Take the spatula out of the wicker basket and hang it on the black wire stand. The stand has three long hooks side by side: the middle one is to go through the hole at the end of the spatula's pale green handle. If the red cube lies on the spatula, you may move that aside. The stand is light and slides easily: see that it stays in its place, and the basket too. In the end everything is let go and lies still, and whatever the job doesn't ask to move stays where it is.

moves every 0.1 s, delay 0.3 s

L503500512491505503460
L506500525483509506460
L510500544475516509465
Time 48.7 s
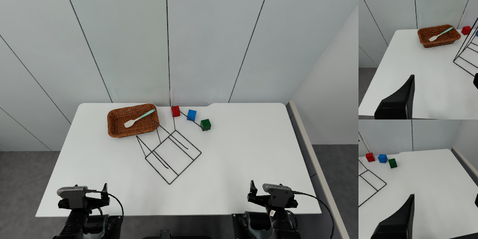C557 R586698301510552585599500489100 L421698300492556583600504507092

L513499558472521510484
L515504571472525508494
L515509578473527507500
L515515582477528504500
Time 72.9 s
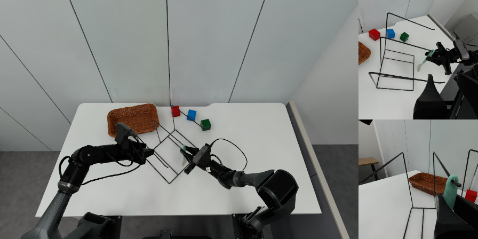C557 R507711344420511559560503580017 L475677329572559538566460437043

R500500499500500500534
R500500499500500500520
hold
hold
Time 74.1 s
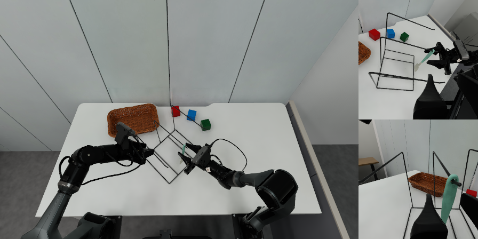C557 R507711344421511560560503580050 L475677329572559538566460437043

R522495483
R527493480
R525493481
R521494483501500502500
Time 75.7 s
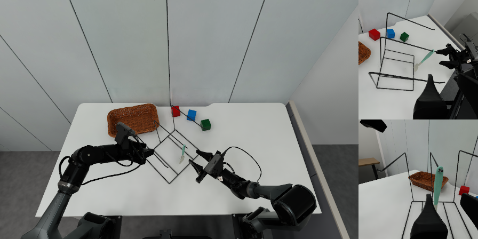C557 R518709335421510560560503580050 L475677329572559538566460437043

hold
hold
hold
hold
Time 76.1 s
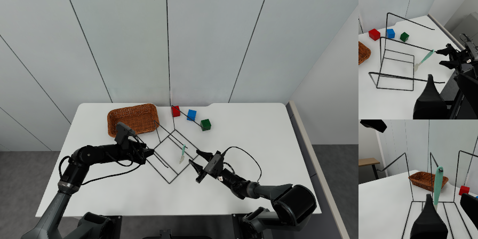C557 R518709335421510560560503580050 L475677329572559538566460437043

hold
hold
hold
hold
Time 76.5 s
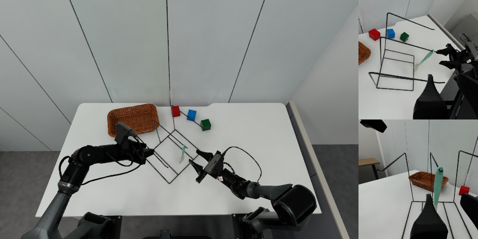C557 R518709335421510560560503580050 L475677329572559538566460437043

hold
hold
hold
hold
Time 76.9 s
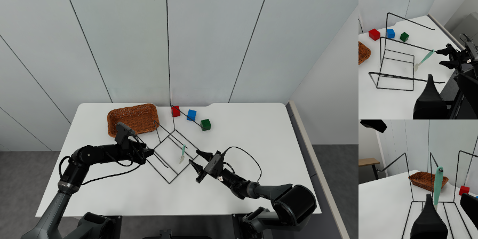C557 R518709335421510560560503580050 L475677329572559538566460437043

done
